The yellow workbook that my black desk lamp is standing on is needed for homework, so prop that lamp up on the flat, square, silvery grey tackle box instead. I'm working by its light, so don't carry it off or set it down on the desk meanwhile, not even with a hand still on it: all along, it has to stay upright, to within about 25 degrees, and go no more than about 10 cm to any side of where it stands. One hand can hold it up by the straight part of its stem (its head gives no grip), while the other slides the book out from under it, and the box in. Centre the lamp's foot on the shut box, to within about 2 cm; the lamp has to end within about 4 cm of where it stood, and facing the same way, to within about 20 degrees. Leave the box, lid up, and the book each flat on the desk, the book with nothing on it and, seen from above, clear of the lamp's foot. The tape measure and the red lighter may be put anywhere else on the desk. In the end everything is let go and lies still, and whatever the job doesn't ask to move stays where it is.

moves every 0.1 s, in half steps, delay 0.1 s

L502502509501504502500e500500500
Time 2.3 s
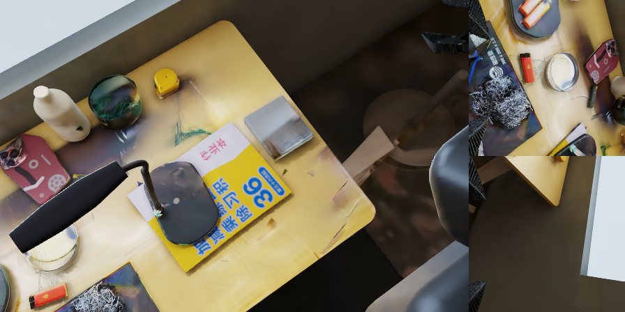C571 R594702397431557545556501583095e628661282 L410708236500581558599493509095e496658192

L510508536505512503500e502498496
L526514576512524508500e502496493
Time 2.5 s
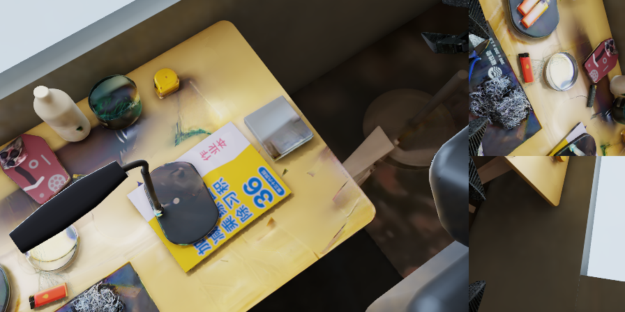C571 R594702397431557545556501583095e628661282 L410708237501581559600494507095e496657192

L546518608519534510500e504496489
L570518632528540510500e507494486
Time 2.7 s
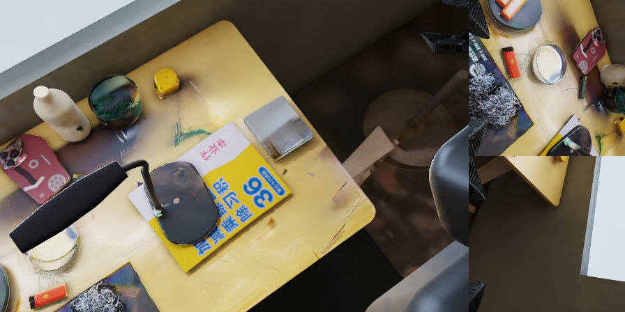C571 R594702397431557545556501583095e628661282 L413708247504577564600498497095e496657191

L593510647535540510500e507494483
L617498650544536504500e510492481
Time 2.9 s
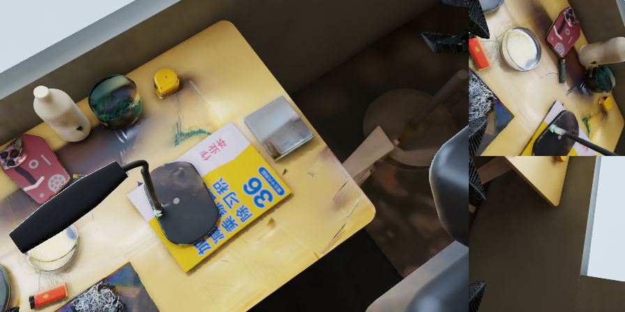C571 R594702397431557545556501583095e628661282 L420709261509569572598504483095e497657190

L632482642550530499500e511492480
L635468621553522494500e511490480
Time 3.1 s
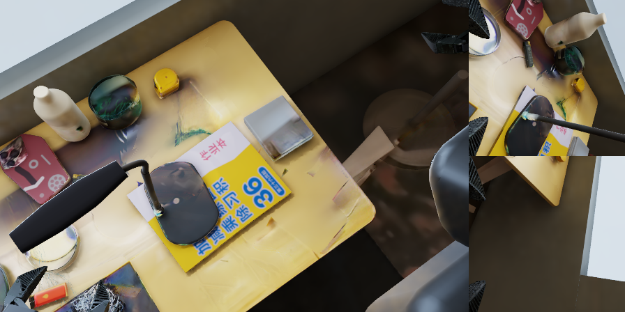C571 R594702397431557545556501583095e628661282 L431706277517555581596510473095e497656188

L629454600553512488500e511490480
L611450573548502482500e514490480
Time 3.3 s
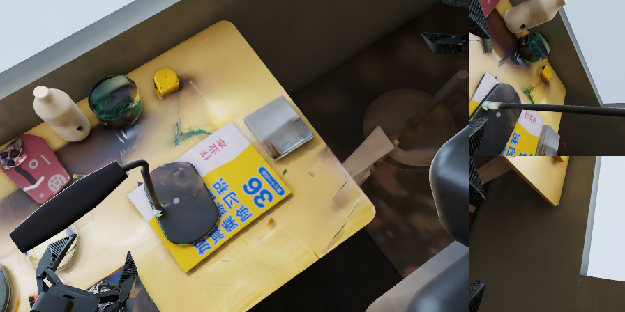C571 R594702397431557545556501583095e628661282 L444701289523537590594514470095e499655186

L589450547541496480500e513492481
L563458527534494481500e510492484
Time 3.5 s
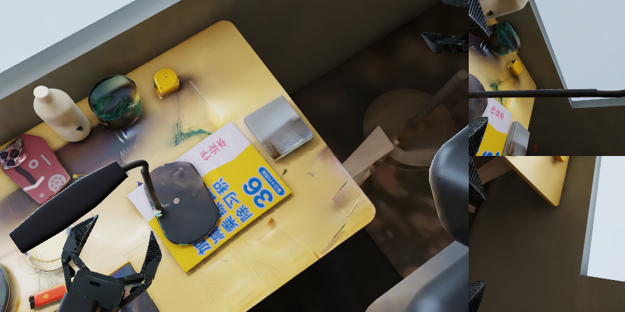C571 R594702397431557545556501583095e628661282 L453694296524519595595514473095e500654184

L543472513525494483500e506494489
L525486505514496488500e505496493
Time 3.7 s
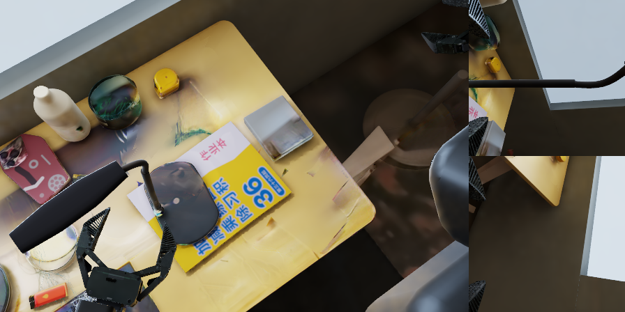C571 R594702397431557545556501583095e628661282 L458690299522506597597511478095e501654183

L513498499503498495500e503496495
L504502499
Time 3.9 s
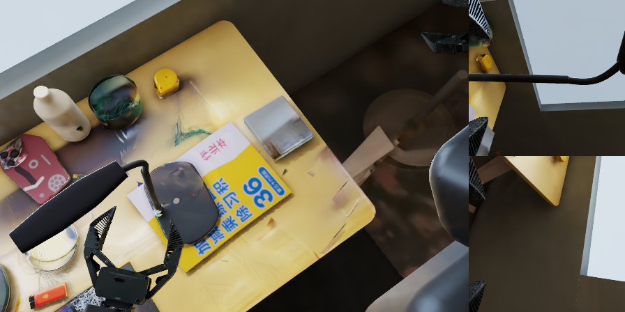C571 R594702397431557545556501583095e628661282 L460689299521502598597508479095e501653183

hold
hold
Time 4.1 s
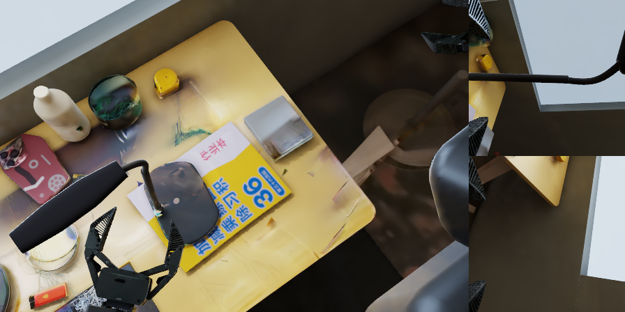C571 R594702397431557545556501583095e628661282 L461689299520502598598508480095e501653182

hold
L502500509500500500476
L502500514500500500476
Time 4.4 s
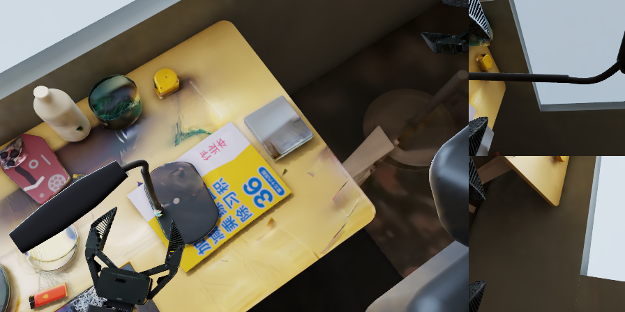C571 R594702397431557545556501583095e628661282 L461689299520502598598508479094e501653182

L503498519500500500479
L502498517500500500489
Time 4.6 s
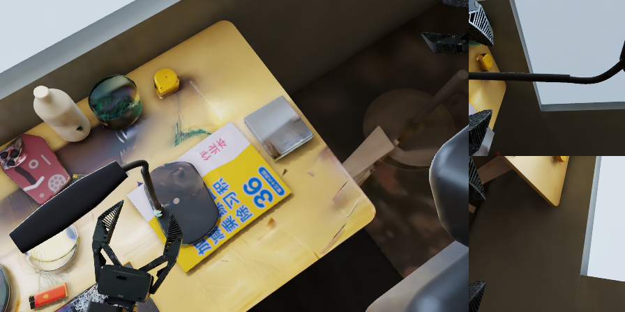C571 R594702397431557545556501583095e628661282 L461689300521502598598508479078e501653183

L503496516
L502496514
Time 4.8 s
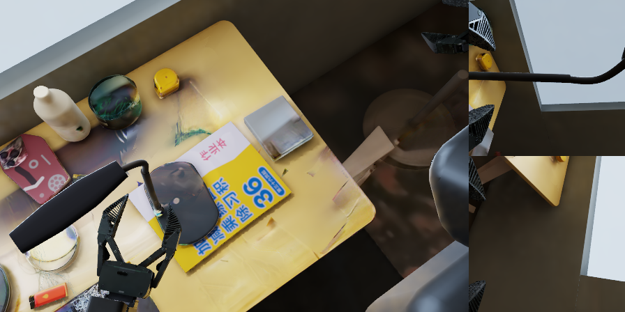C571 R594702397431557545556501583095e628661282 L461689302521502598598508479071e501654183

L502498511
L499498511500500500476
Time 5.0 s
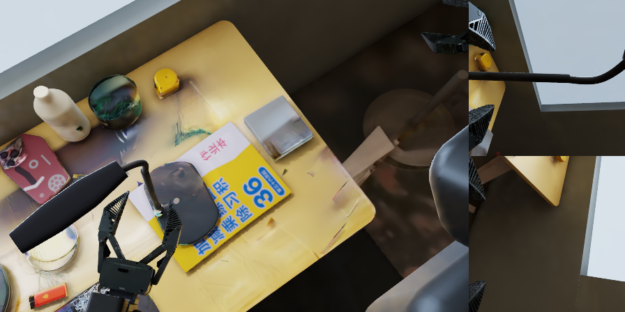C571 R594702397431557545556501583095e628661282 L462689303521502598597508479071e501654184

L499498511500500500476
L502498511501500502480
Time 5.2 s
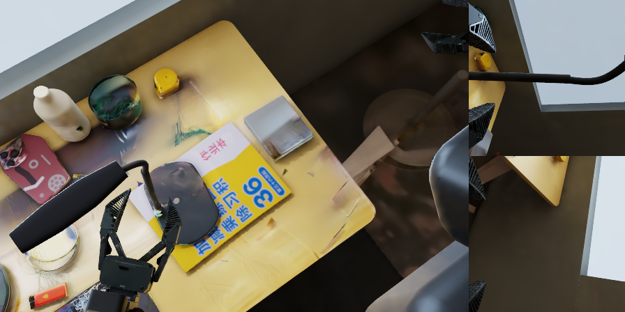C571 R594702397431557545556501583095e628661282 L462689304521503598598508479061e501654184

L502498511503500500492
L501498510
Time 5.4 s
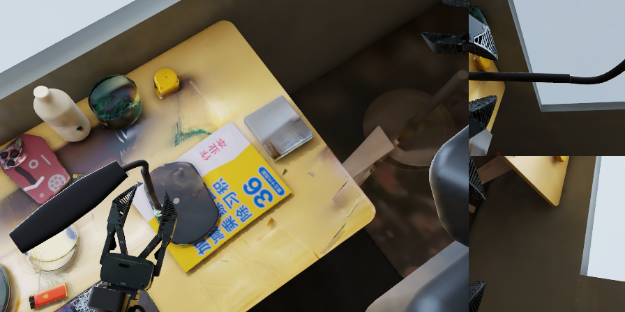C571 R594702397431557545556501583095e628661282 L462689305521502598597508479049e501655185

L501498510
L501498510
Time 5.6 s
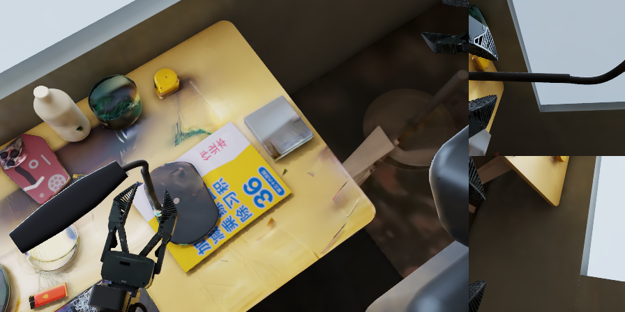C571 R594702397431557545556501583095e628661282 L462689306521502598597508479048e501655185

L501500510
L499498511
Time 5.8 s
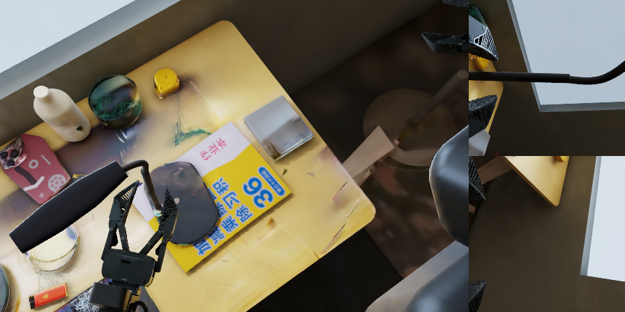C571 R594702397431557545556501583095e628661282 L462689306521502598597508479048e500655186

L499498511
L501498510
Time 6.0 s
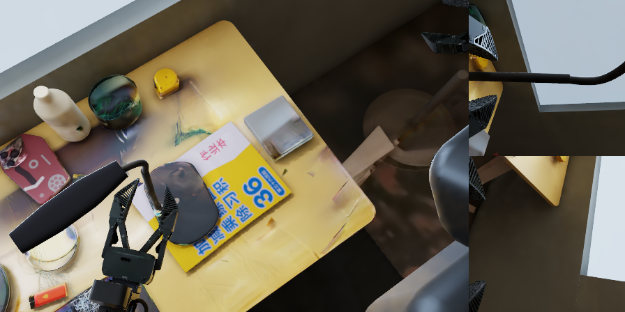C571 R594702397431557545556501583095e628661282 L462689307521502598597508479048e500656186

L501498507
L500498506500500500460
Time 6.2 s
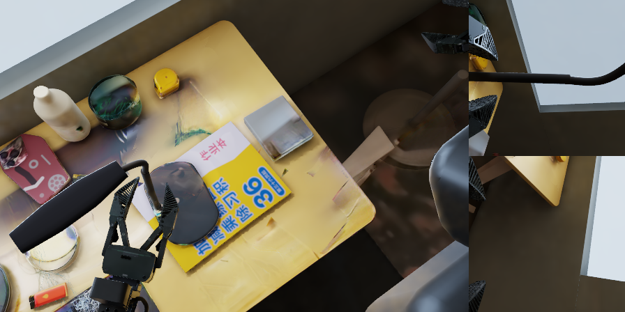C571 R594702397431557545556501583095e628661282 L462689308521502598597508479048e500656187

L500498503500500500460
L500498503500500500460
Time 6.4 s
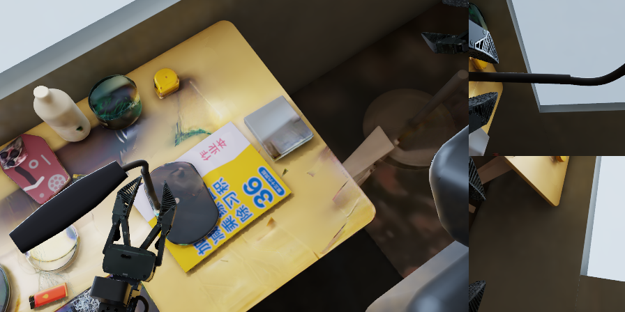C571 R594702397431557545556501583095e628661282 L462689308521502598597508479031e500656187

L498500501500500500478
L498500501500500500485
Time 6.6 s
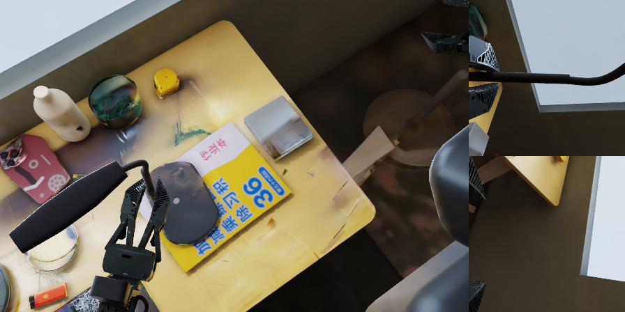C571 R594702397431557545556501583095e628661282 L462689308521502598597508479015e500656187

L498500501500500500485
L498500501500500500485
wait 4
L470472481500498500490e490486479
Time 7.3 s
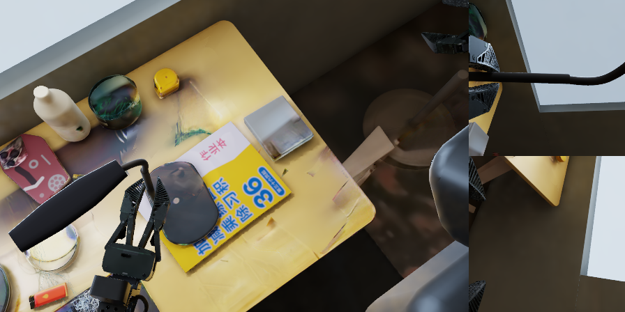C571 R594702397431557545556501583095e628661282 L462689308521502598597508479015e500656187

L427416452e468462451
L420390445e461452443
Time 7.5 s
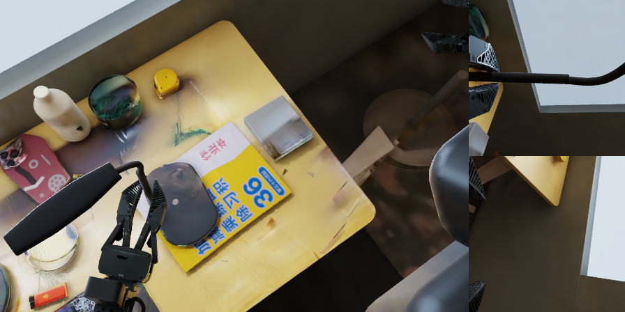C571 R594702397431557545556501583095e628661282 L459686306521503598598505479015e498654184

L457420471505500506490e477472467
L496472493
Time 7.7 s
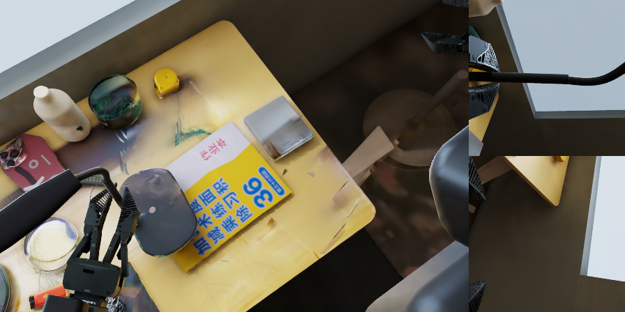C571 R594702397431557545556501583095e628661282 L451676301520503598598507480015e495650180

L504492499
L501486502
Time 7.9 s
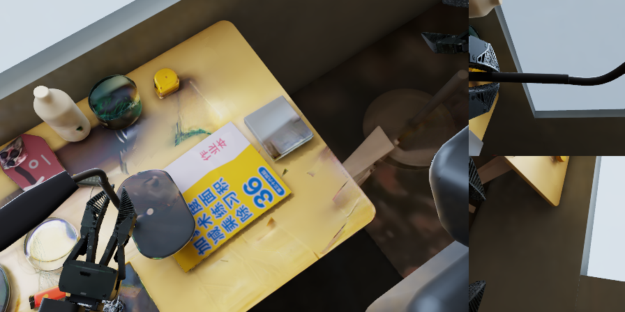C571 R594702397431557545556501583095e628661282 L451676301520503598598507480015e495649179

L501486502
L501486502
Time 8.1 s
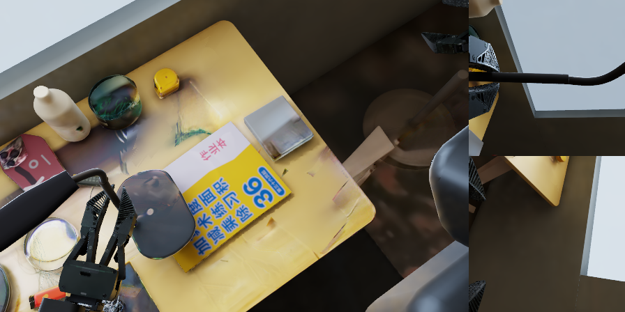C571 R594702397431557545556501583095e628661282 L451676301520503598598507480015e495649179

L500488500
L500492500
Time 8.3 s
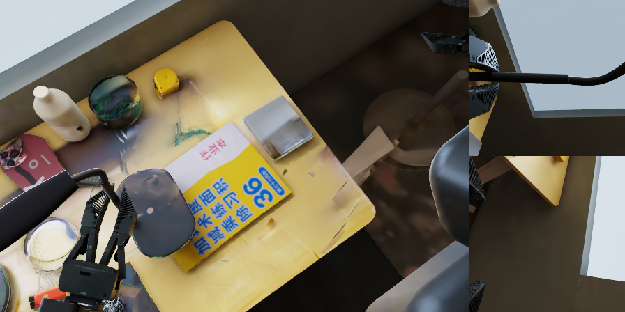C571 R594702397431557545556501583095e628661282 L451675301520502598598507480015e495649179

L500496500
hold
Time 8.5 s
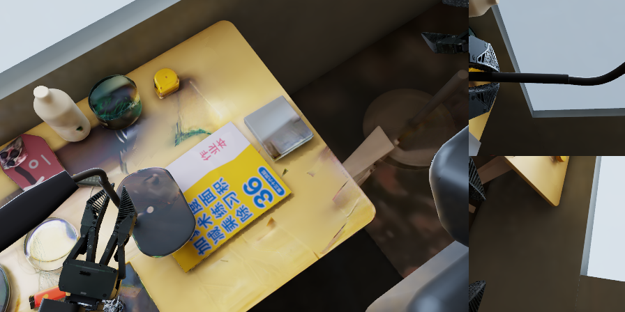C571 R594702397431557545556501583095e628661282 L451675301520502598598508479015e495649179

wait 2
R493500501e498500501
R470500502500496506500e495502507
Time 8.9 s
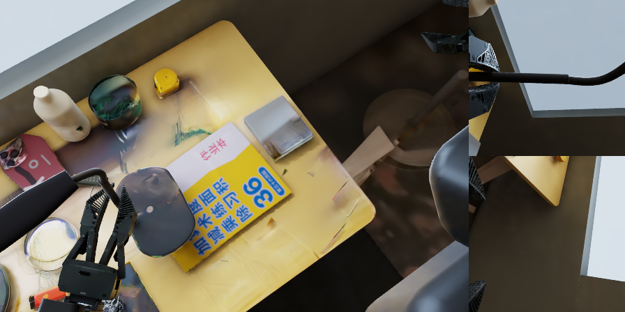C571 R594702397431557545556501583095e628661282 L451674301520502598598508480015e495649179

R436498505501492510500e489504515
R402496509500488516500e483506523
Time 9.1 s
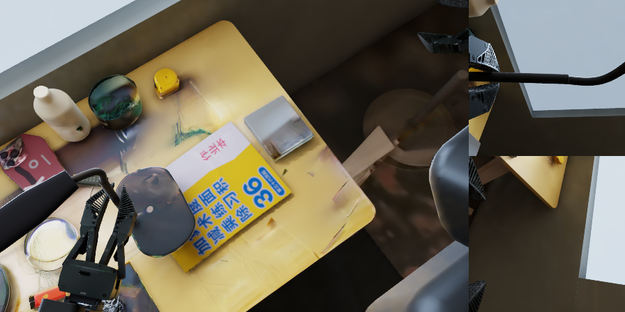C571 R590702397429555544555503584095e628661283 L451674301520502598598508480015e495649179

R371490507500484518500e477508531
R347486501500482521500e472508538
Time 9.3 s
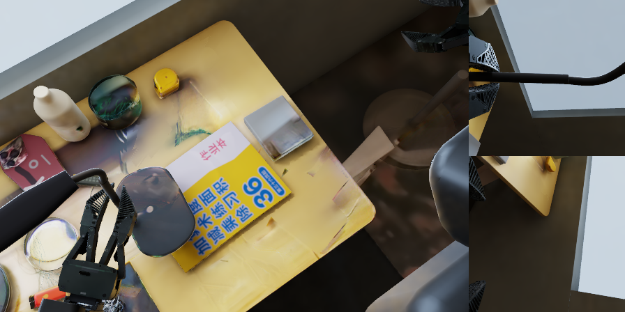C571 R579702398425551541551506586095e626662285 L451674301520502598598508480015e495649179

R323478492498478523500e467508542
R306474481497474524500e463506548
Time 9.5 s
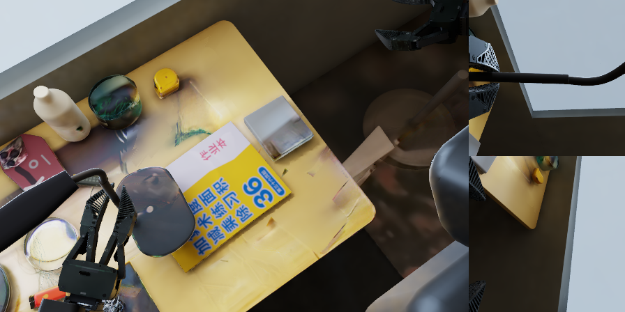C571 R563701397418545536545510589095e623663289 L451674301520502598598508480015e495649179

R292466468495472525500e458504552
R288464451494470524500e455502555
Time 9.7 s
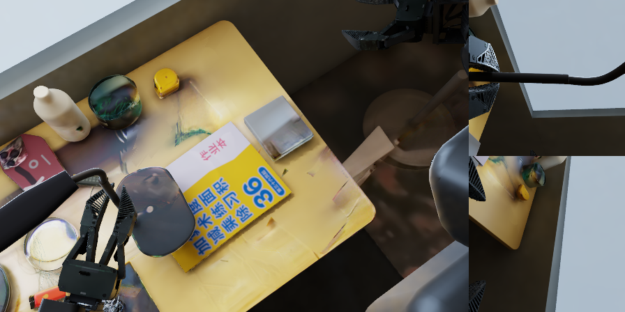C571 R543698395412538528536515592095e619663293 L451674301520502598598508480015e495649179

R289462434493468522500e454498556
R293462417493468519500e452494558
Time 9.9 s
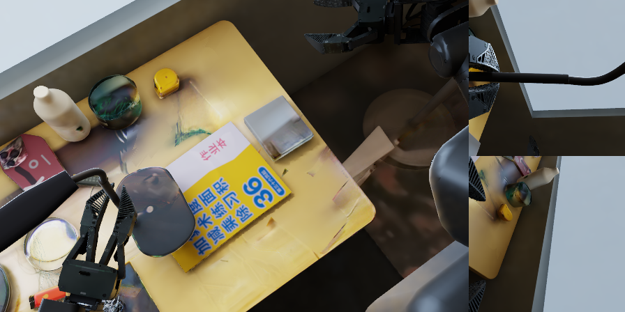C571 R522695389407531517524521595095e615663299 L451674301520502598598508480015e495649179

R304466403493468514500e452490558
R318474388492466509500e451488559
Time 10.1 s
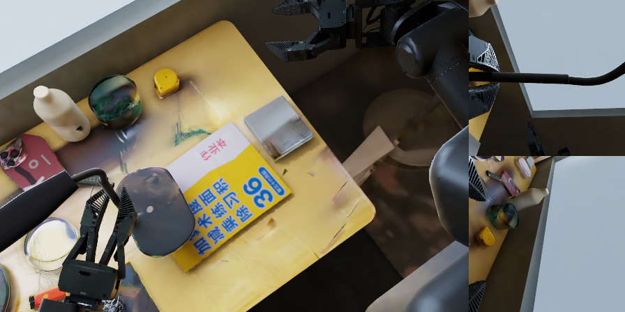C571 R502691381403525507513525596095e610663304 L451674301520502598598508480015e495649179

R338484378493466504500e451484559
R359498374493468498500e451480556
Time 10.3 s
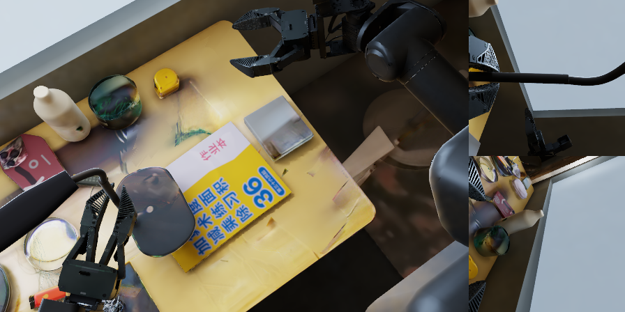C571 R484689369403522495501528596095e605661309 L451674301520502598598508480015e495649179

R381514373496470493500e454476553
R407532377498472489500e455474552
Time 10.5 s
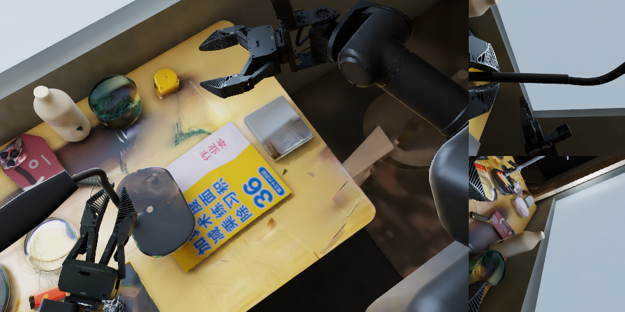C571 R471689356404523484491531595095e601660315 L451674301520502598598508480015e495649179

R431548387500474484500e460472551
R456564403503478479500e463470548
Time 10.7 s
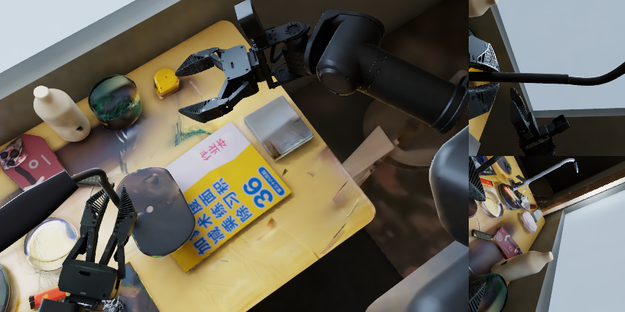C571 R462693343407526475484533593095e597657319 L451674301520502598598508480015e495649179

R476574423506482476500e466470546
R494582441507484475500e469470540
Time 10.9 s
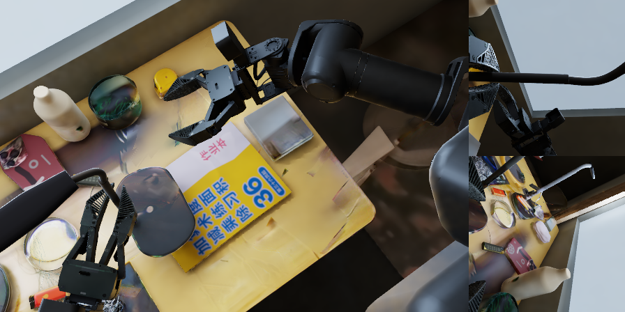C571 R458700333411533468480534592095e593654324 L451674301520502598598508480015e495649179

R510586462510488472500e472470538
R520586483512492474500e476470534
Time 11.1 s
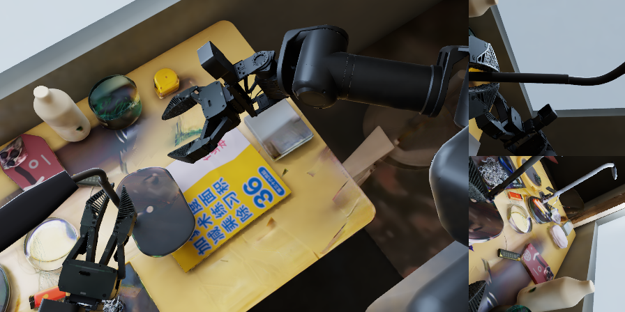C571 R458709327416542465479534591095e590652327 L451674301520502598598508480015e495649179

R528584499513494475500e479472531
R536580514514496477500e484474527
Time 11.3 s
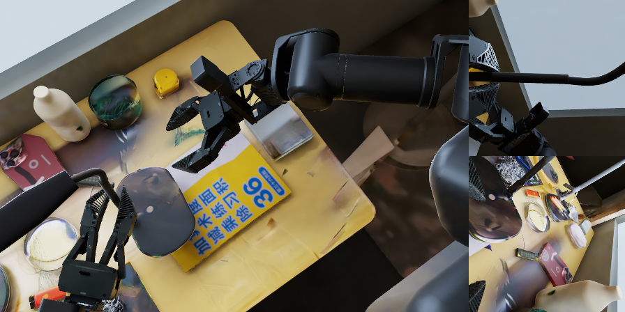C571 R460717325421550464480533592095e588649330 L451674301520502598598508480015e495649179

R535568522514498480500e487476525
R535556528511500482500e490478522
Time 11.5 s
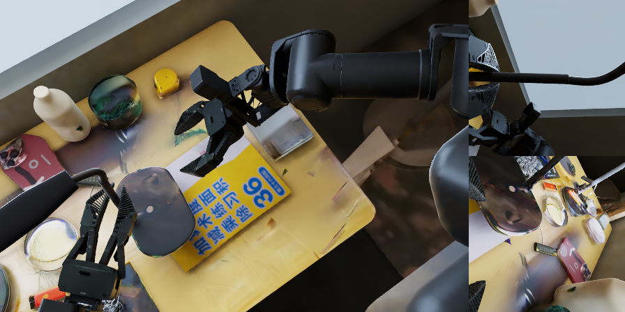C571 R463725326426558466481531593095e586647333 L451674301520502598598508480015e495649179

R531544529511500485500e492482518
R522532526509500489500e495488512
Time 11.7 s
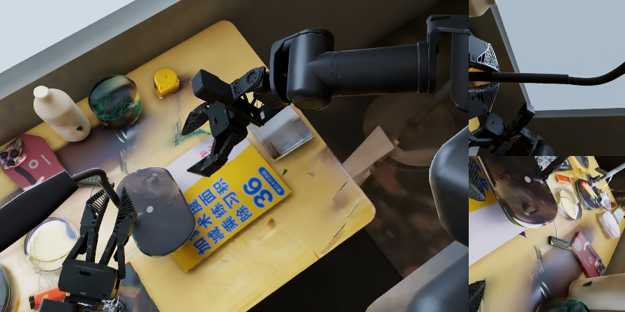C571 R467730328429563468483528594095e585645335 L451674301520502598598508480015e495649179

R514518517506500495500e497492508
R508508509e500496503
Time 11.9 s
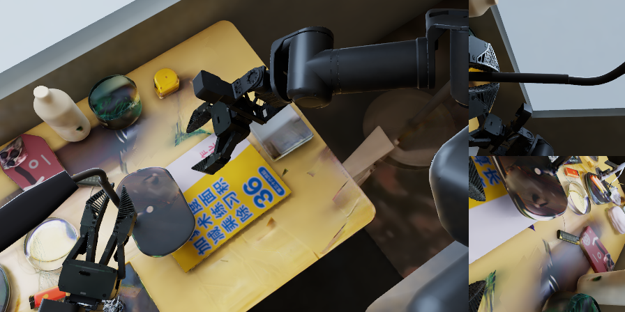C571 R469733330431566470484526595095e585644336 L451674301520502598598508480015e495649179

R502502506
hold
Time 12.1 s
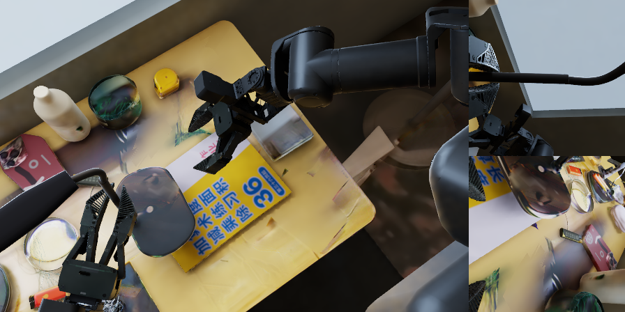C571 R469734331431566470484526595095e585643336 L451674301520502598598508480015e495649179

hold
hold
R485506492500500500461
